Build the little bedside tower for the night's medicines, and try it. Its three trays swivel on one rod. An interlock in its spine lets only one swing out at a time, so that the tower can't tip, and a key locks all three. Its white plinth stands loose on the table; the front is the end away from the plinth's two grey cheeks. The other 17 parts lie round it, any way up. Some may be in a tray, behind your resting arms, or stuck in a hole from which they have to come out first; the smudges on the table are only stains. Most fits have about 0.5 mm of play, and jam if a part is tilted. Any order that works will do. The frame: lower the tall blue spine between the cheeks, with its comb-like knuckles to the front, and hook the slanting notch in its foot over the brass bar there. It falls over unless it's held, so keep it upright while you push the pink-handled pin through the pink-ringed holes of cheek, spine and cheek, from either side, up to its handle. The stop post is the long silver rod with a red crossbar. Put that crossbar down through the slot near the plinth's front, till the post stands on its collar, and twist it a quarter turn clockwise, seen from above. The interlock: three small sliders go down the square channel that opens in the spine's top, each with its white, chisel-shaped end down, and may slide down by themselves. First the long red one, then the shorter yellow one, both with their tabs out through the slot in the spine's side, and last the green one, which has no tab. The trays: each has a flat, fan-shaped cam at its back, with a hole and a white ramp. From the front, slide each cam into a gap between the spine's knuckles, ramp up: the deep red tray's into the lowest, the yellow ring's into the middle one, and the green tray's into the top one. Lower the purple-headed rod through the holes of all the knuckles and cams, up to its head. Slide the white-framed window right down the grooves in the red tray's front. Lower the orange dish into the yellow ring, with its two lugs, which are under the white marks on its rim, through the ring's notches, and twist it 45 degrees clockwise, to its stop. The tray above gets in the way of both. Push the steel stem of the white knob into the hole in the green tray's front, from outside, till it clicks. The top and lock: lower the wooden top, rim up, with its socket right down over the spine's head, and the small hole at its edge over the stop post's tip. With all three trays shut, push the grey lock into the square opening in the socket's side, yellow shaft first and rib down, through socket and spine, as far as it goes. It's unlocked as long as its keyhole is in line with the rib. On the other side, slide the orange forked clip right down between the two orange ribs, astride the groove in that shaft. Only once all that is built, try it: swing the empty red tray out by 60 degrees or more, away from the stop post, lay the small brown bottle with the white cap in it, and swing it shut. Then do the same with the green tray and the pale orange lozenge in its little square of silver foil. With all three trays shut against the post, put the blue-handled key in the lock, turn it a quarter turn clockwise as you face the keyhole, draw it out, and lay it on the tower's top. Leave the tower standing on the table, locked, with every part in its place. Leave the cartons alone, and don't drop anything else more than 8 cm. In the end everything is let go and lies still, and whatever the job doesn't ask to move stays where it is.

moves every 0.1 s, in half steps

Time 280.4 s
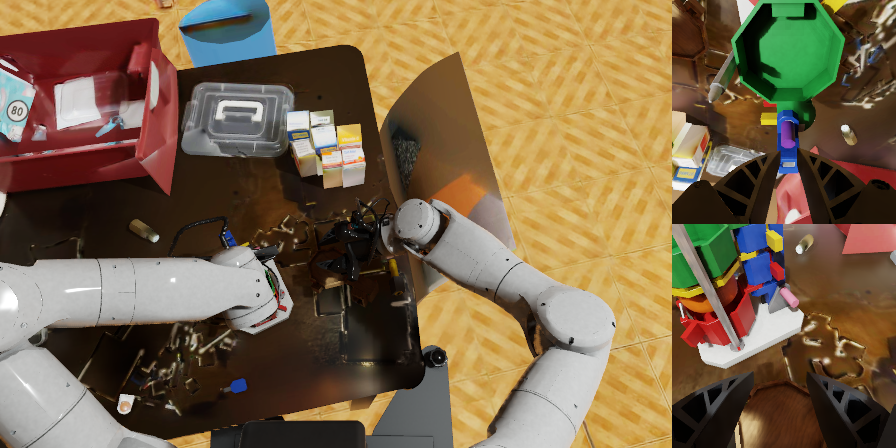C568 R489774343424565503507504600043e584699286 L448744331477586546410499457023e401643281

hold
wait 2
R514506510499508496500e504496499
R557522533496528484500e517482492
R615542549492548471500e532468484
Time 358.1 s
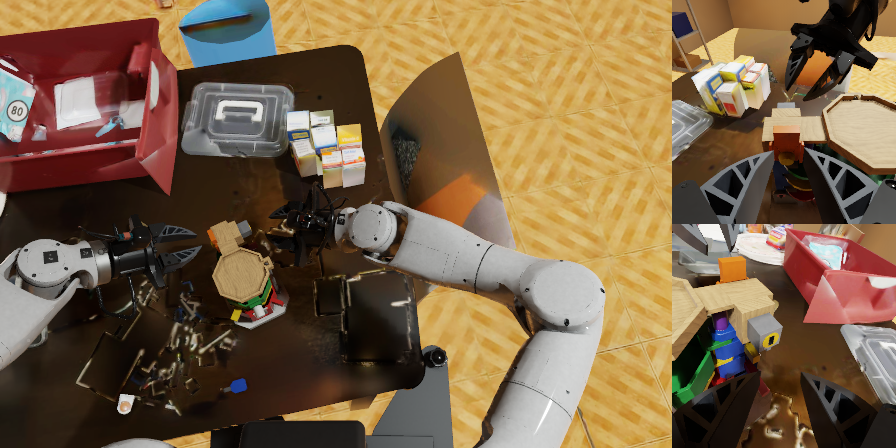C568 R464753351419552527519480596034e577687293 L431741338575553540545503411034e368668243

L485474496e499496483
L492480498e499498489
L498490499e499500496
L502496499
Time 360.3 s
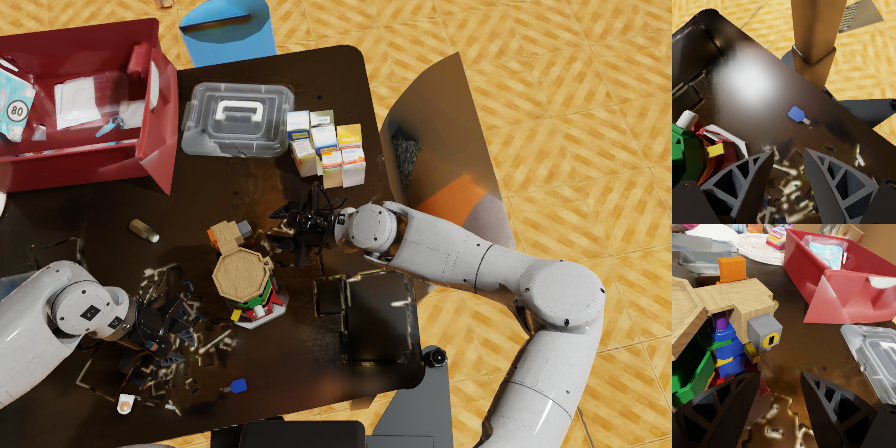C568 R464753351419552527519480596034e577687293 L429750288539591484440512421034e369663232

L491498495503506505500e501498496
L496500499
hold
hold
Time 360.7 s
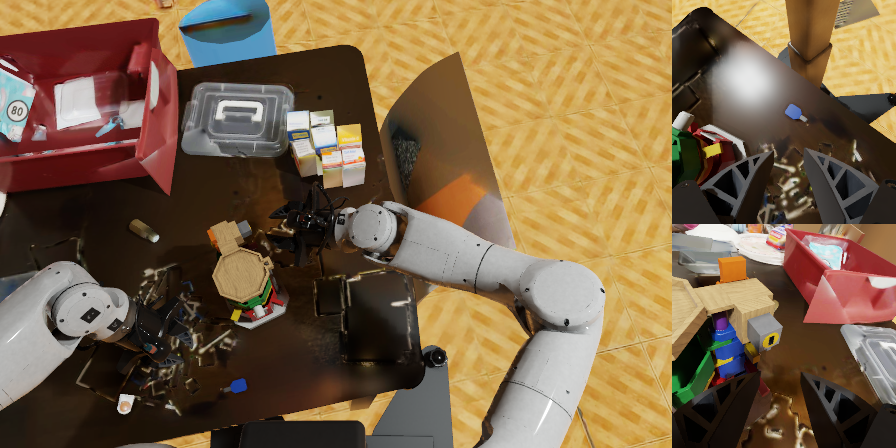C568 R464753351419552527519480596034e577687293 L428750287538591484439512421034e369663232

hold
L498504499501502502500e499504502
L499512496501508502500e497512503
L503524490501514502500e495524509
L506538485503518505500e494536513
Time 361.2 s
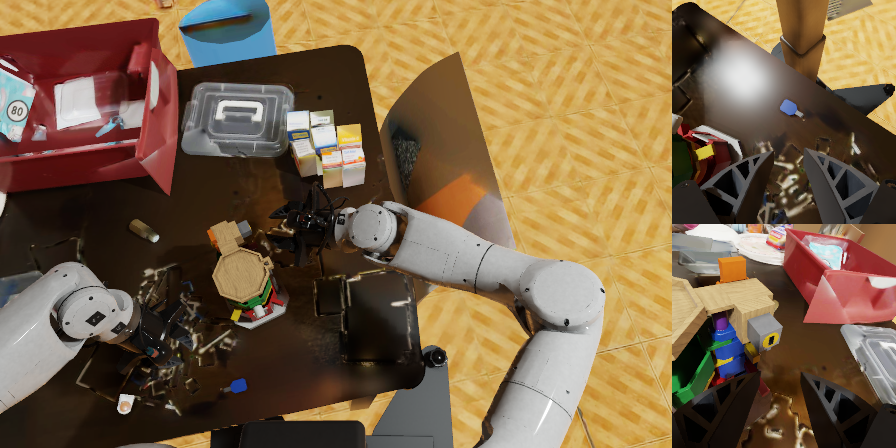C568 R464753351419552527519480596034e577687293 L428754287534593483433511426034e368666233

L512546480502524507500e494548515
L516552482504528507500e493558517
L519558485509532507500e496566515
L525560486511534505500e498572514
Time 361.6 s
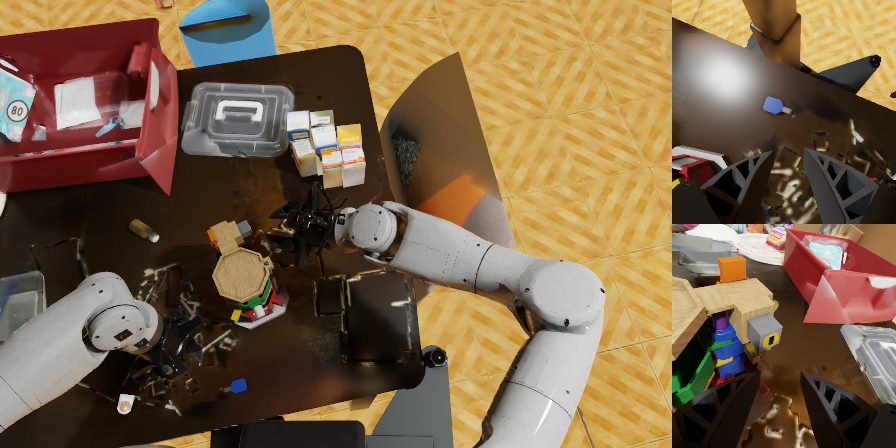C568 R464753351419552527519480596034e577687293 L429765283523596482419509442034e367678236

L531554494513534506500e502576513
L536548504517532505500e507580512
L544548506520530504500e512582508
L548544507522530504500e517584505
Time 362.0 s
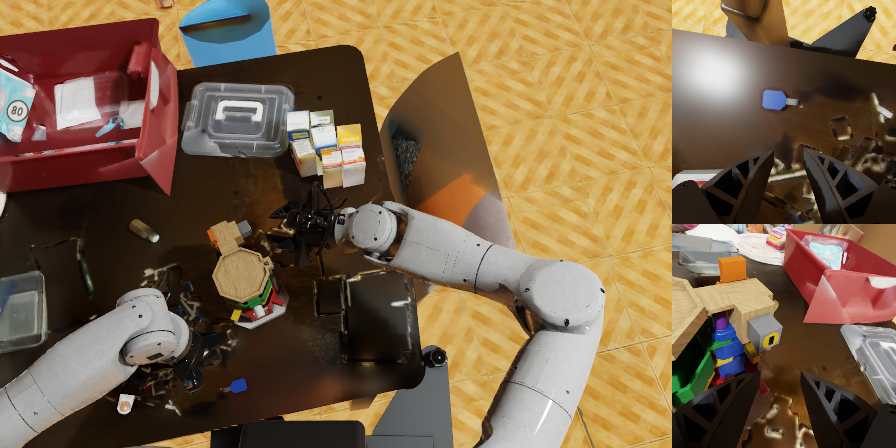C568 R464753351419552527519480596034e577687293 L435775286514599493407510464034e369693238

L554534515524528503500e522582502
L557524518523522500500e525578501
L555514520523518500500e528572497
L552508523523514500500e528566496
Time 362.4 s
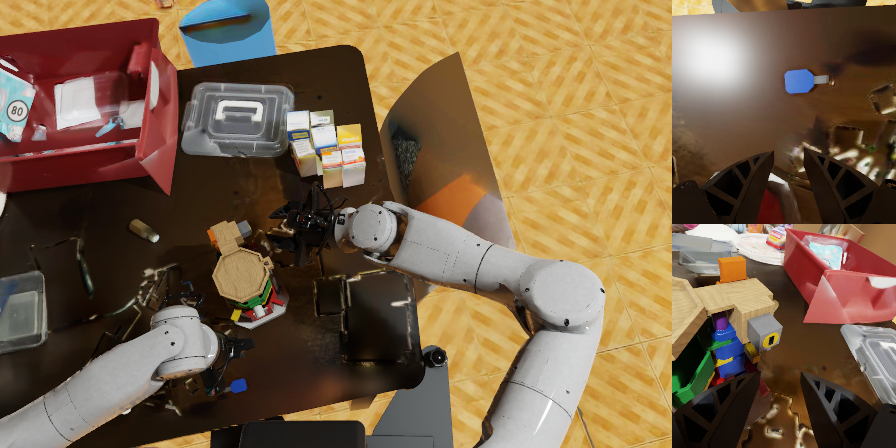C568 R464753351419552527519480596034e577687293 L444780291510599510403512481034e373708238

L550502522521512500500e529558494
L545496519519508499500e527550493
L537494517517506499500e523538492
L526494510511504499500e517528492
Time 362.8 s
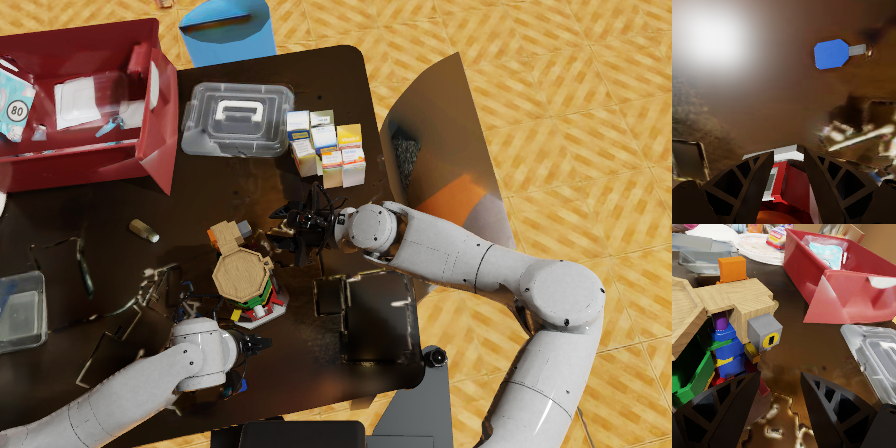C568 R464753351419552527519480596034e577687293 L451779296510597523402513488034e378717237

L515498504506502500500e510516494
L508500500e505506497
L505500497
hold
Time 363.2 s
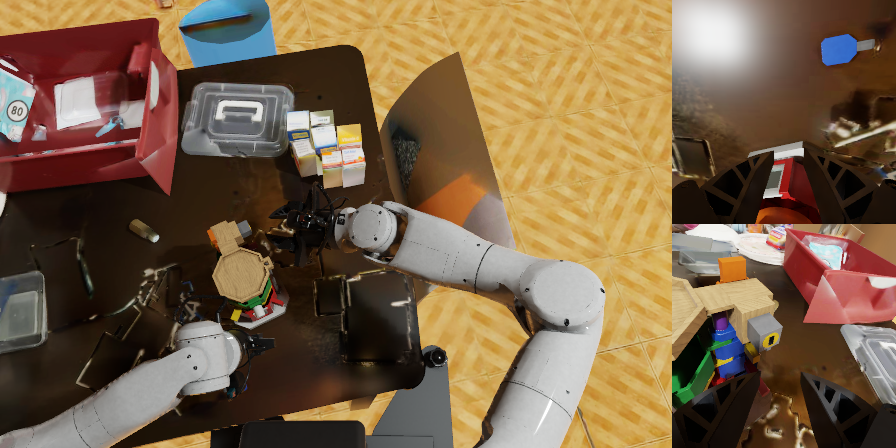C568 R464753351419552527519480596034e577687293 L452778297511596525402514489034e379719237

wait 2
L502502501e501500498
L505504505502500499500e503506497
L509508513508502500500e509514492
L510512515512502501500e516522486
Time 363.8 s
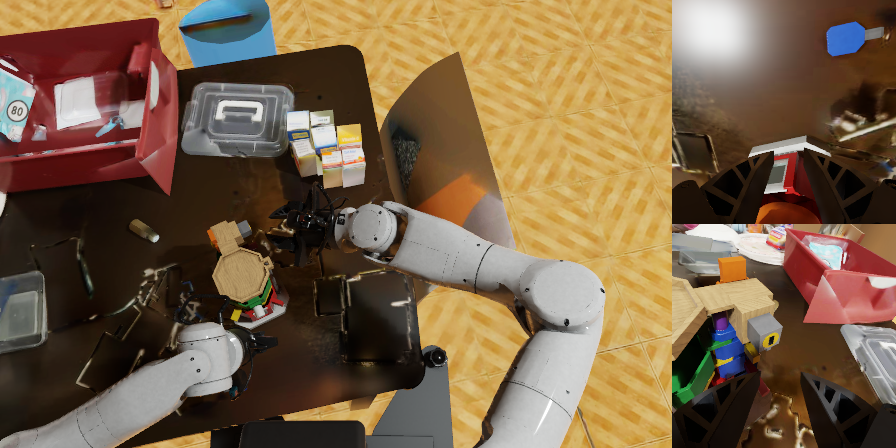C568 R464753351419552527519480596034e577687293 L454779299511595529401514490034e381721236

L516516517514502502500e521528483
L518518518516502502500e526534480
L522516519518504503500e530536475
L522516517517502505500e535538472
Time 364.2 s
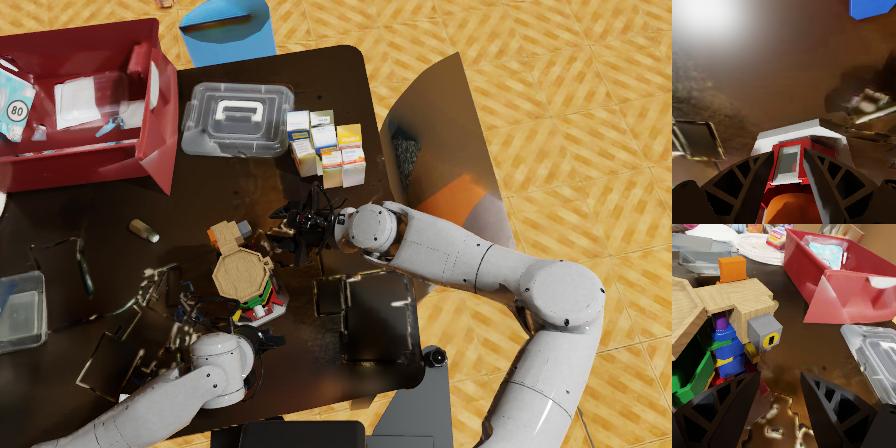C568 R464753351419552527519480596034e577687293 L457781304508590543401512494034e386728232

L523514515517502505500e538538469
L525510513519502505500e540536463
L523506508519502505500e540532461
L524504505517502507500e540528461
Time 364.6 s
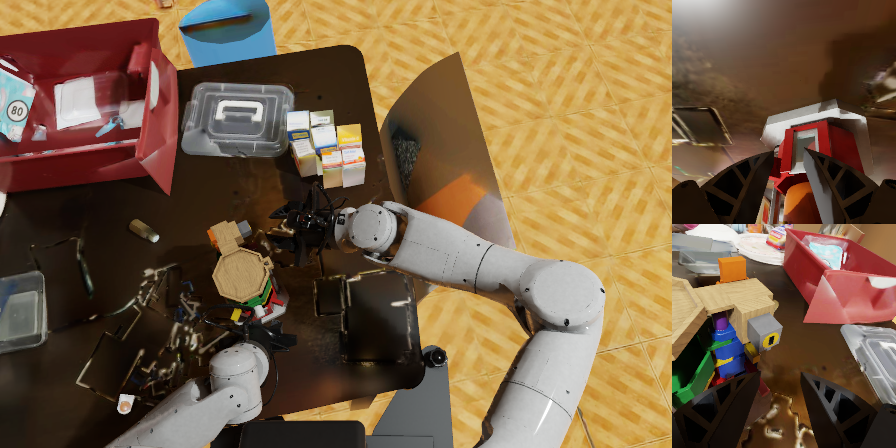C568 R464753351419552527519480596034e577687293 L461781309504582556400507497034e394734225

L520502502516500509500e542526462
L520498502517500507500e540522463
L517498499512502508500e535518464
L513498498510500507500e533514470
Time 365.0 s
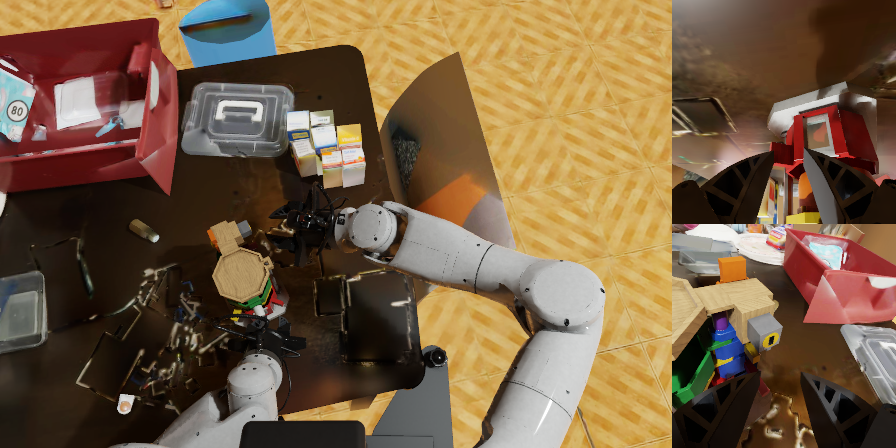C568 R464753351419552527519480596034e577687293 L464780310499575566400501498034e401739219

L511496497509500505500e528510475
L508500494505500504500e520506481
L505502495e513504489
L503504497e507504496
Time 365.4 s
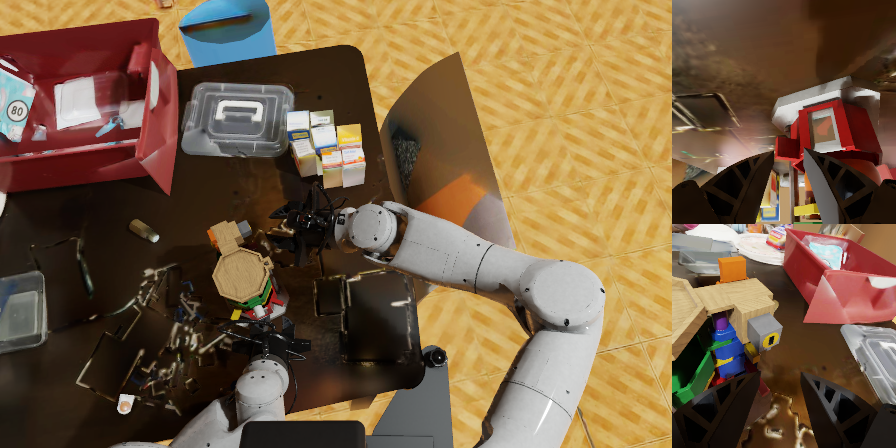C568 R464753351419552527519480596034e577687293 L465779310498572569400499498034e405740215

hold
hold
hold
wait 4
L498506506499500502473
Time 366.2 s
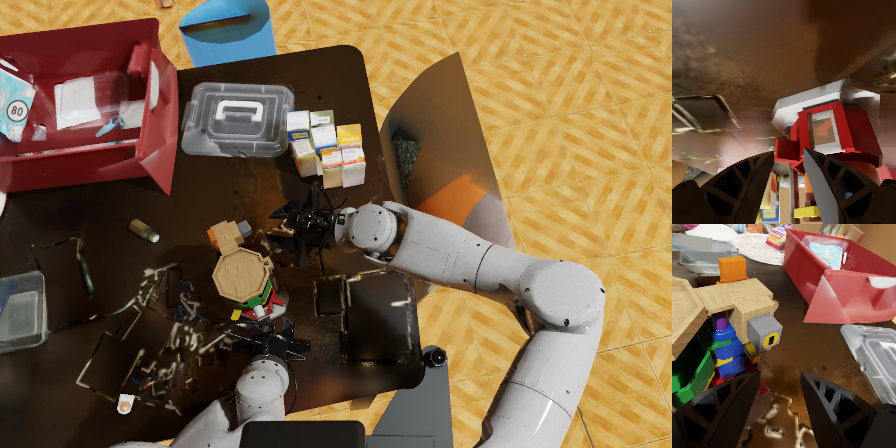C568 R464753351419552527519480596034e577687293 L465779310498573569400499498027e405740215

L499512512501500502473
L499514516502500501486
L498516516
L497518518
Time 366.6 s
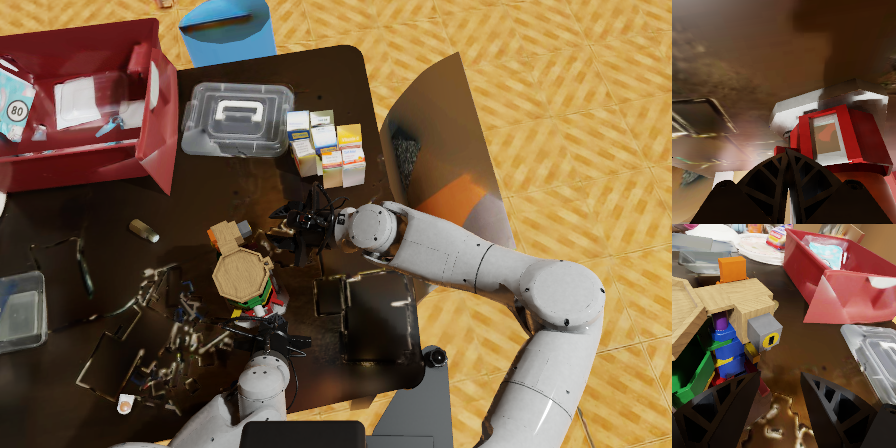C568 R464753351419552527519480596034e577687293 L465783313497572569400498498004e405741216

L496518520e510506503
L496520520e509506505
L495520517
L488512505500510500500
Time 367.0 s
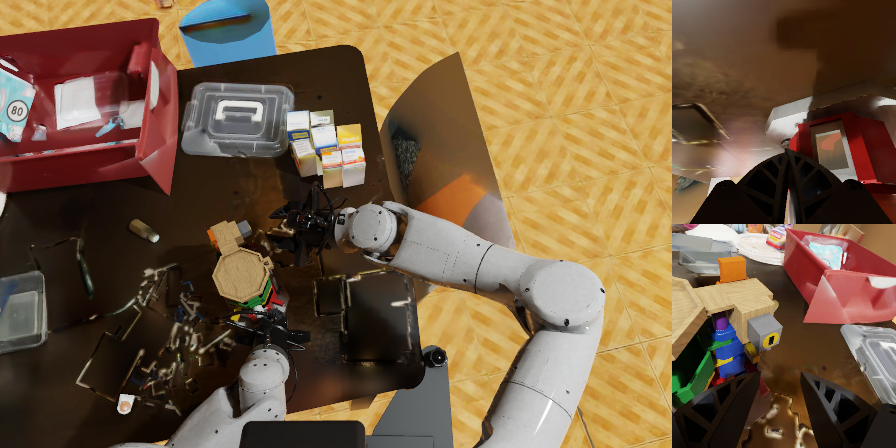C568 R464753351419552527519480596034e577687293 L464787316499572569400498500004e405740217

L481502493502522501500
L473498486501524502500
L471500484508524502500
L473500486515524498500
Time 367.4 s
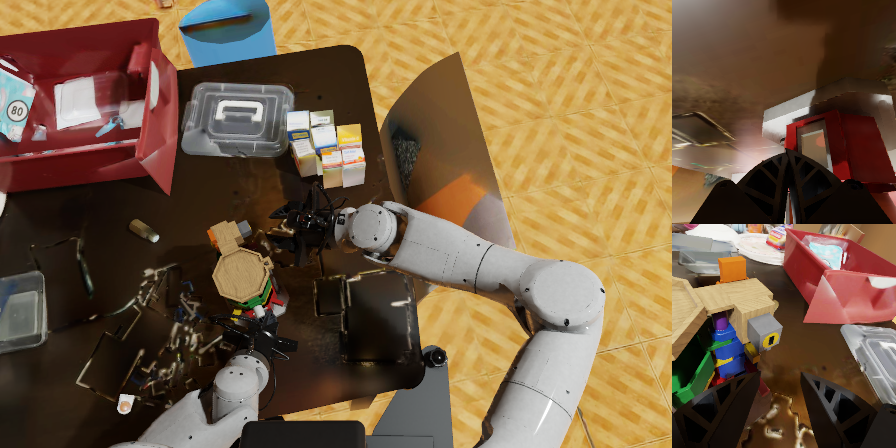C568 R464753351419552527519480596034e577687293 L461786314511568572401499516004e391731218

L475504485510518501500
L473504486515518500500
L477500487522522496500
L475510485512516503500
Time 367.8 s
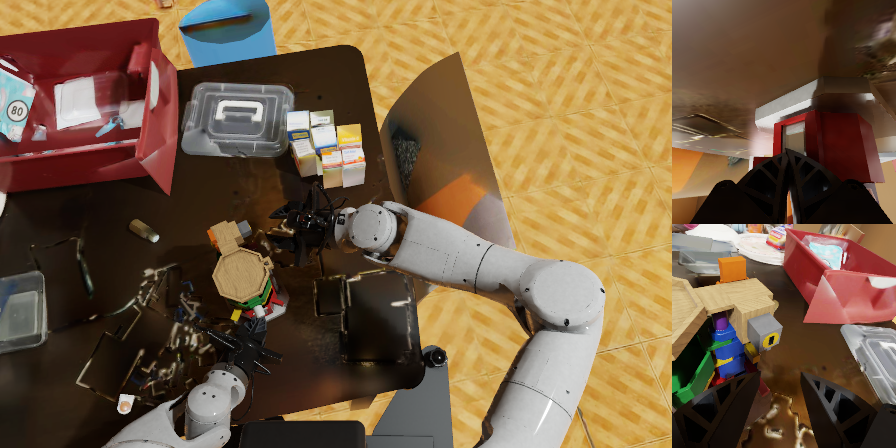C568 R464753351419552527519480596034e577687293 L456786312523559578404498530004e380718218

L477510487503516503500
L477500492504522499500
L467504491503522503500
L467504491494524507500
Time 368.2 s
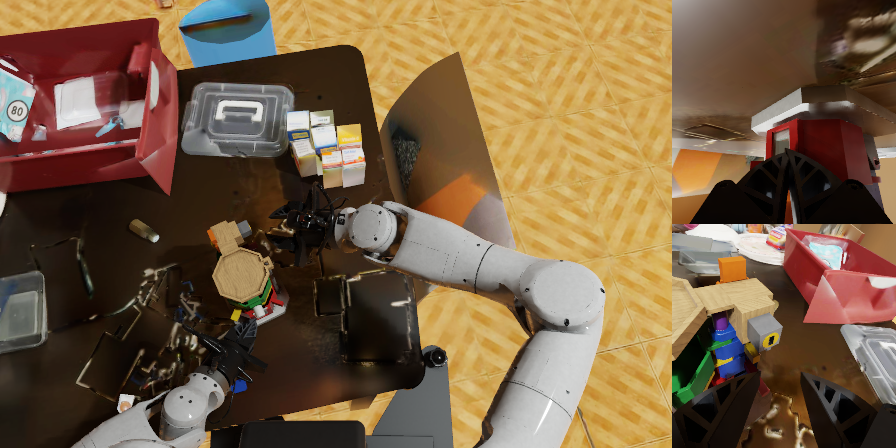C568 R464753351419552527519480596034e577687293 L452787310535558574410498544004e374707221

L467504491485526510500
L475498499489516509500
L480494503488516511500
L480496498482522513500
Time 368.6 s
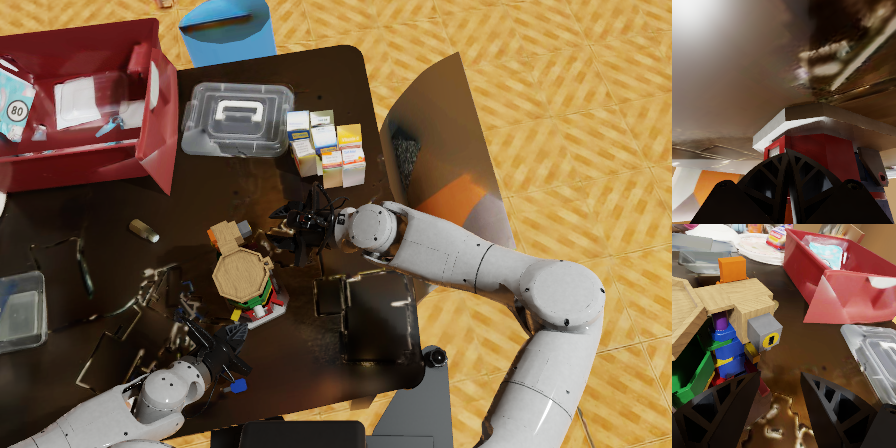C568 R464753351419552527519480596034e577687293 L448788308540569561418498557004e369697228

L471490506488526511500
L471490508496526505500
L467498505498522506500
L467498505499522504500
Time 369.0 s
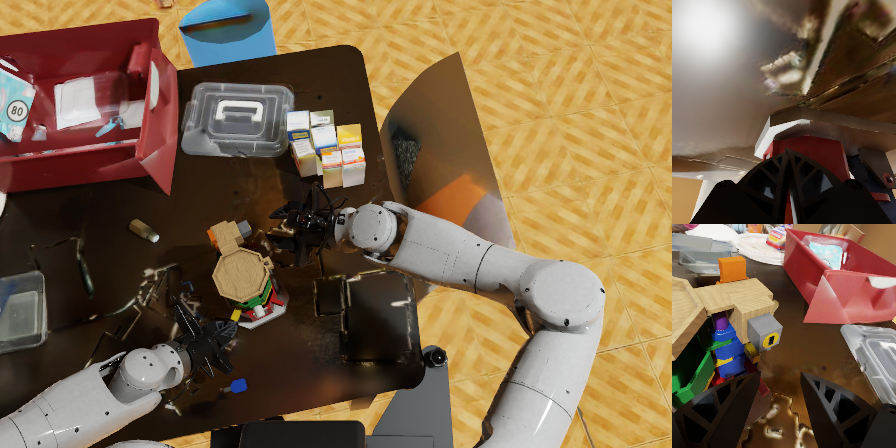C568 R464753351419552527519480596034e577687293 L443787308547573550429498571004e367687233

L469496508501524502500
L468498512501522502500
L472500511501522502500
L474498511501520502500
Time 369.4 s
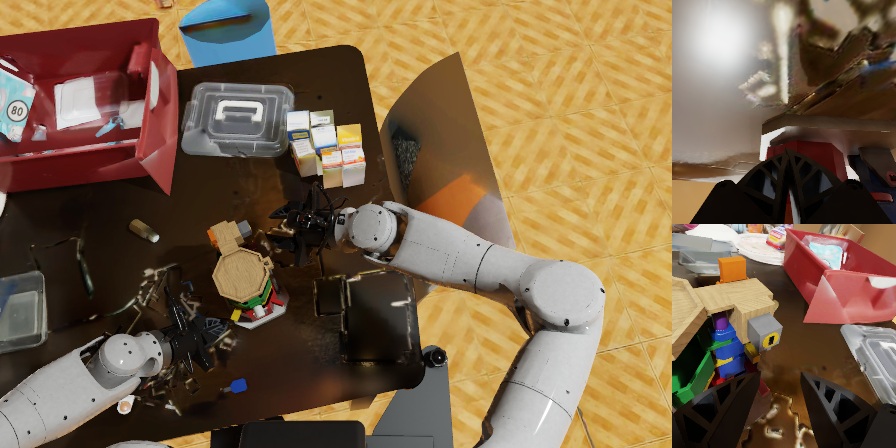C568 R464753351419552527519480596034e577687293 L438787308555573541443497582004e367684234

L476498512502518501500
L480496511502516501500
L482498512502512501500
L486496513502512501500
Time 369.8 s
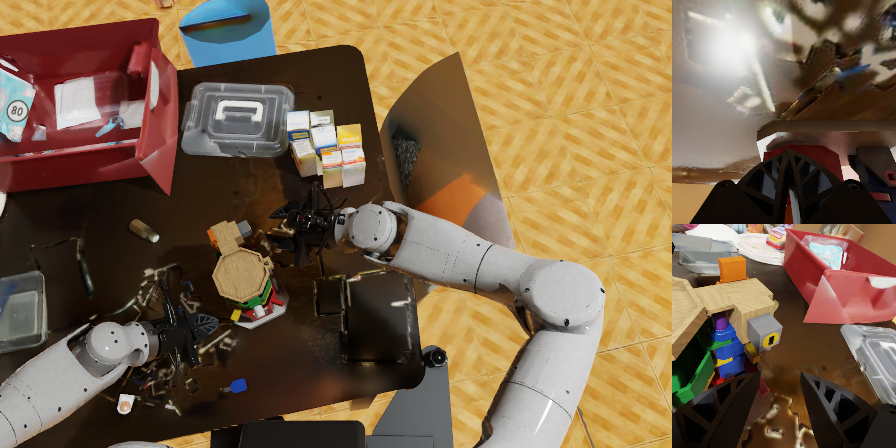C568 R464753351419552527519480596034e577687293 L434787309559574534453497588004e367685234

L487496511500512500500
L488496513500510500500
L488496511502510499500
L491496510502508499500
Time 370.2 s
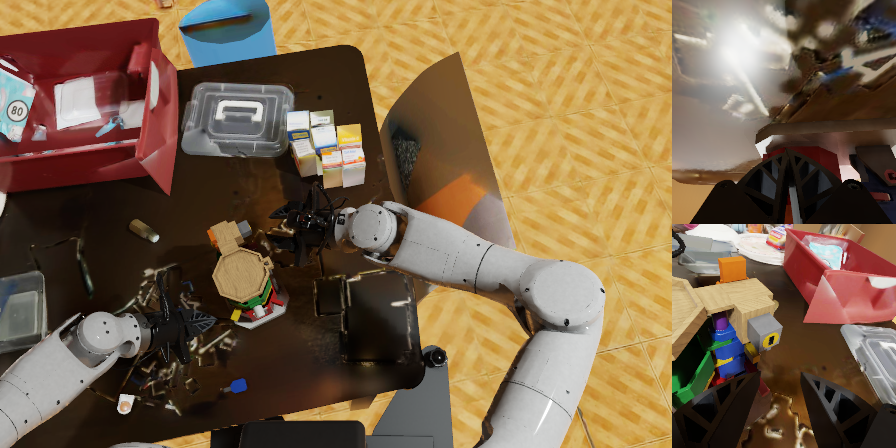C568 R464753351419552527519480596034e577687293 L431787311561574529460497592004e367688234

L491498508502506501500
L495498509502506501500
L495498509500506500500
L495496509500506500500
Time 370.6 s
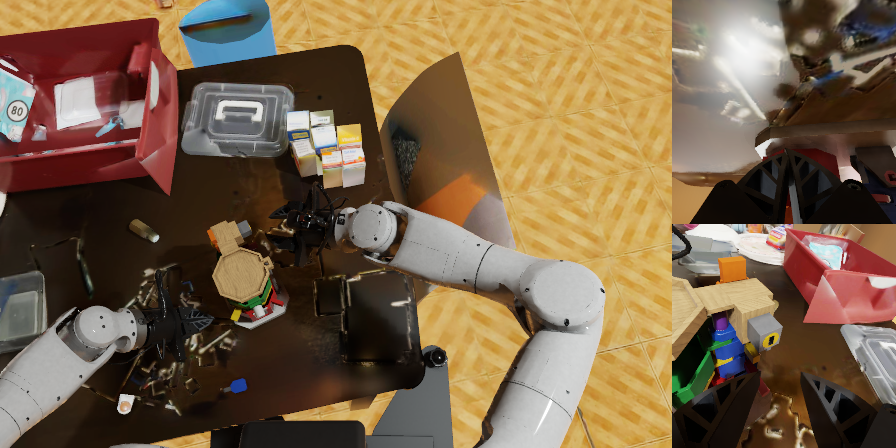C568 R464753351419552527519480596034e577687293 L430787311562574526465498594004e368691233

L493496509502506501500
L493496509502506499500
L494498507502506499500
L493498509502506501500
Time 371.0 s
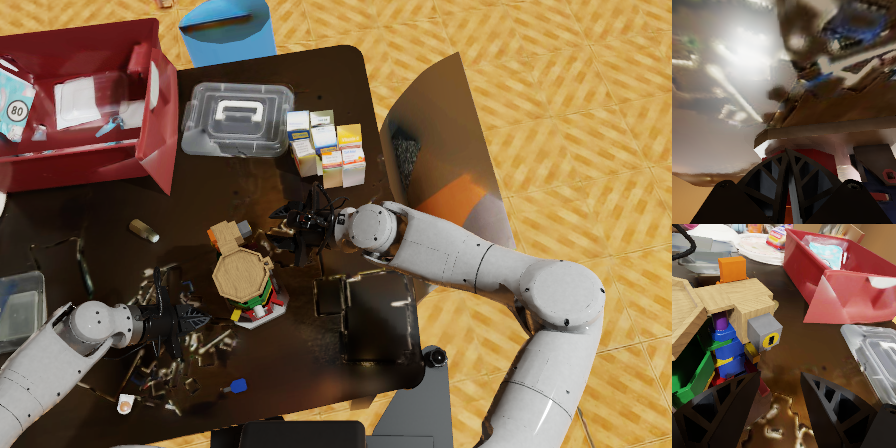C568 R464753351419552527519480596034e577687293 L429787312564574523469497595004e368693233

L496498507500506500500
L495496509500506500500
L494498507500506500500
L494498507502506499500
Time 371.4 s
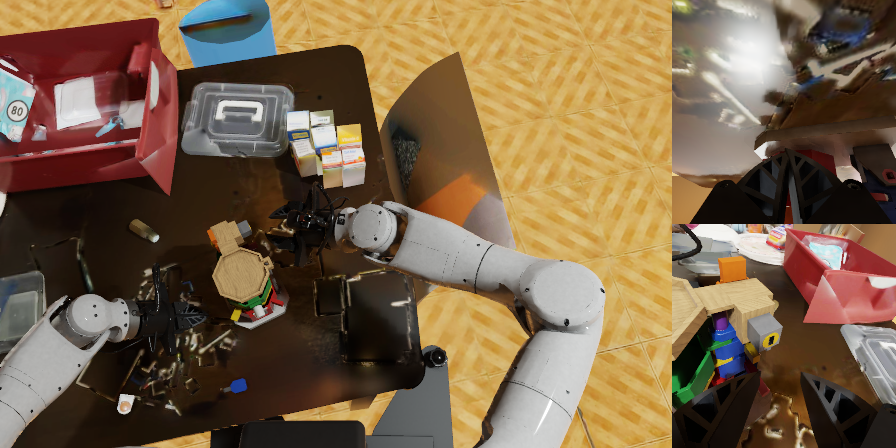C568 R464753351419552527519480596034e577687293 L427787313564574520474497596004e369696234

L498498506
L499498504
hold
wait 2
L502498507500498500500e500502500
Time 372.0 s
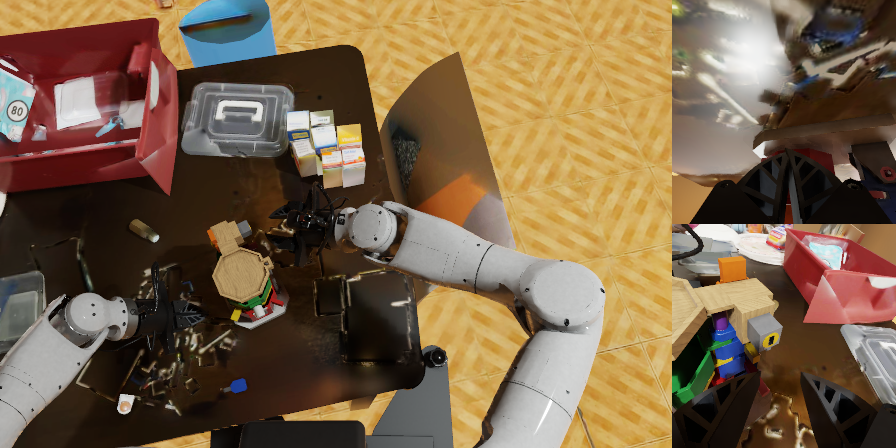C568 R464753351419552527519480596034e577687293 L427786313565574520474497597004e369697234

L502492523503492497500e501504502
L503480549507482491500e501508502
L501472571512472487500e503510503
L497462593515464483500e503514503
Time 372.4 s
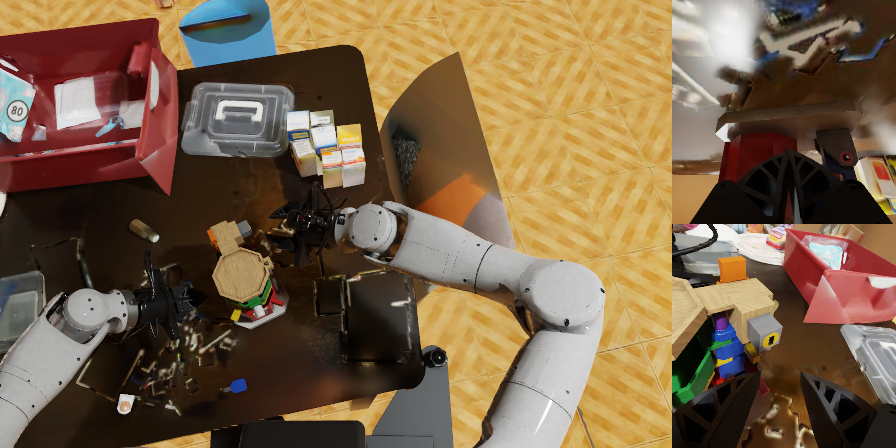C568 R464753351419552527519480596034e577687293 L427782325566567534459493591004e369698234

L486454606514458481500e505516505
L473446617514450479500e507520506
L457442623514444479500e507520506
L443442621513440477500e508522509
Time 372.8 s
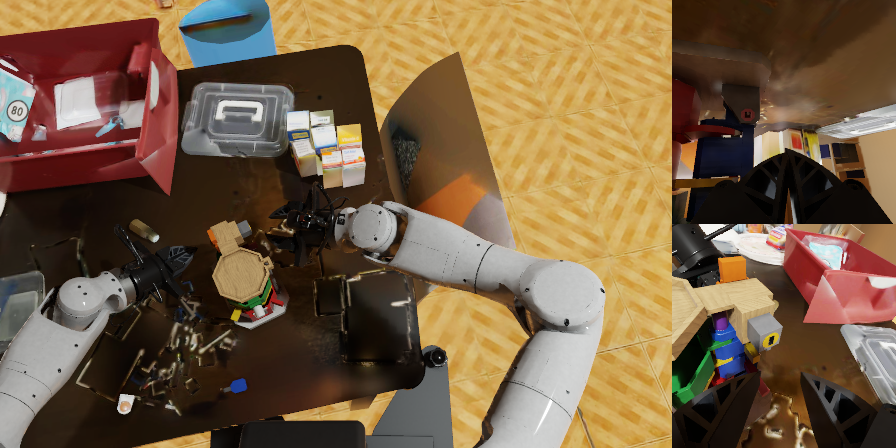C568 R464753351419552527519480596034e577687293 L420771349555553564427494568004e371702236

L425444618510436474500e509524511
L409452607506432473500e511524513
L398462594502430471500e510524515
L398478575496434470500e512526518
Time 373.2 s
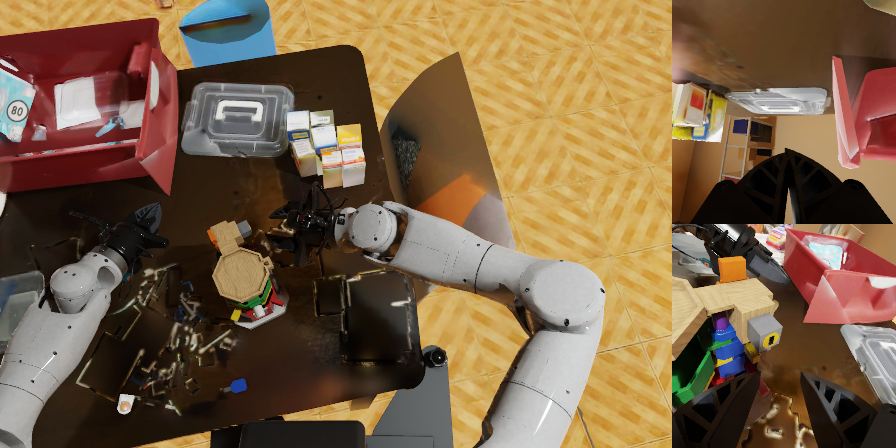C568 R464753351419552527519480596034e577687293 L399763370526543586403511523004e373707238

L397496554490436468500e513526518
L402510537486436469500e513524520
L415522520482440470500e515522521
L436534505478446469500e514522523
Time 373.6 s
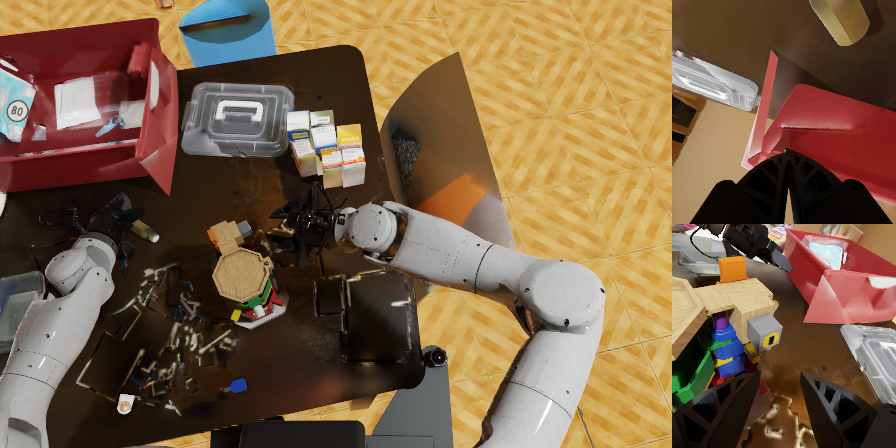C568 R464753351419552527519480596034e577687293 L379767376495552585409532475004e376711242

L455544491474452468500e514520523
L474548482472458467500e514518523
L493548475471464469500e514516523
L508546471471472469500e514514523
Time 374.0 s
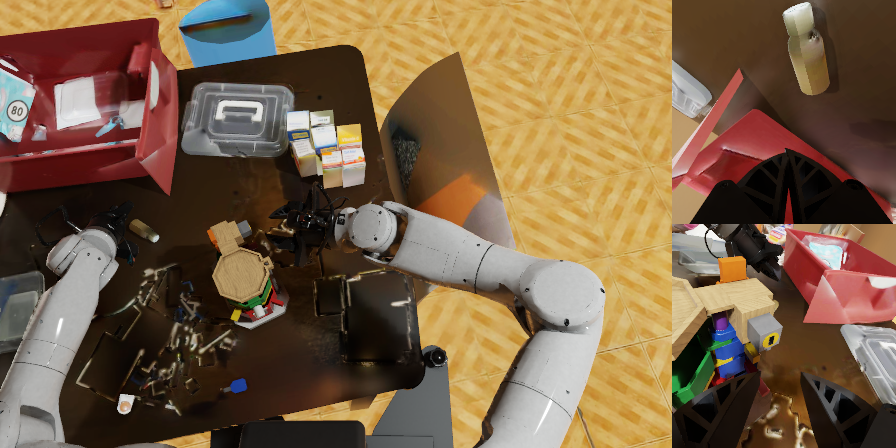C568 R464753351419552527519480596034e577687293 L374778371486571569430542442004e378715247

L521542469471478471500e515514521
L527534470472482473500e513512520
L534526474477486477500e511508520
L531518478480490482500e510506515
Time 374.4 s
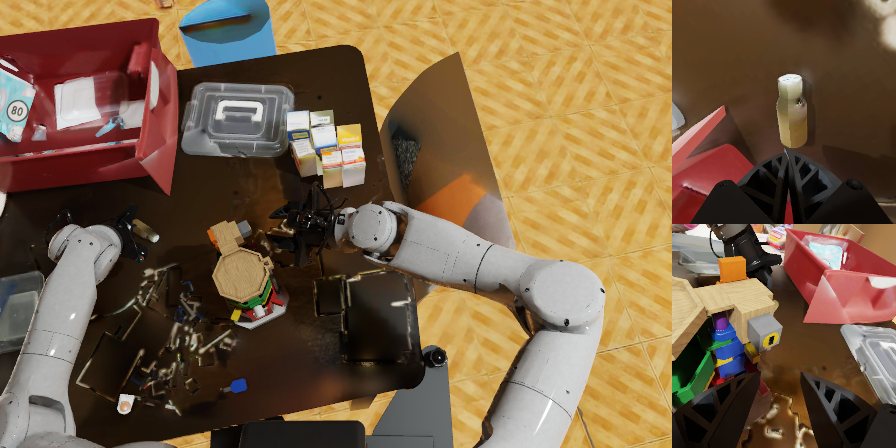C568 R464753351419552527519480596034e577687293 L379786364493585552446540426004e381717251

L531514480483494485500e509506513
L524508488489496488500e506504510
L514504494493498494500e505502505
L505500497e501502502
